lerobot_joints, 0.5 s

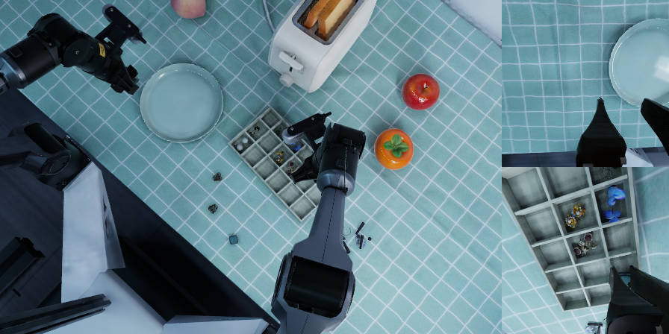R joints 24 115 -81 3 62 -46, 339 -129 42, -4 -1 -100, 93 -37 -3, 16. L joints 0 66 -41 -2 57 1, 214 289 122, 23 -1 -97, -4 -100 0, 49. Camera 113 -146 1030, 14 13 -98, 66 -75 -1
{"right_j1.pos": 23.9, "right_j2.pos": 115.2, "right_j3.pos": -80.7, "right_j4.pos": 2.7, "right_j5.pos": 61.9, "right_j6.pos": -46.3, "right_grip.pos": 16, "left_j1.pos": 0.2, "left_j2.pos": 65.7, "left_j3.pos": -41.5, "left_j4.pos": -2.4, "left_j5.pos": 56.9, "left_j6.pos": 1.1, "left_grip.pos": 49}

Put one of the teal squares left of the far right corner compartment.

{"right_j1.pos": 23.9, "right_j2.pos": 115.2, "right_j3.pos": -81.0, "right_j4.pos": 2.7, "right_j5.pos": 61.9, "right_j6.pos": -46.4, "right_grip.pos": 31, "left_j1.pos": 0.2, "left_j2.pos": 65.7, "left_j3.pos": -41.5, "left_j4.pos": -2.4, "left_j5.pos": 56.9, "left_j6.pos": 1.1, "left_grip.pos": 50}
